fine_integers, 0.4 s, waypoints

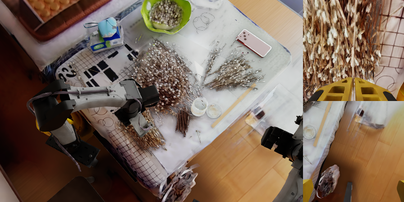R 274 -353 309, 43 1 -90, 0 -100 -1, 94. L 194 148 65, -6 5 -100, -92 37 8, 1. Camera -59 -77 1088, 33 17 -93, 45 -89 0
27374,-35256,30868,-30561,12,-6915,9400,19413,14790,6478,17430,-25858,-1223,133

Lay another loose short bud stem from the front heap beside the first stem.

27375,-35255,30881,-30560,11,-6925,9400,20552,13908,8391,17536,-26065,-178,0
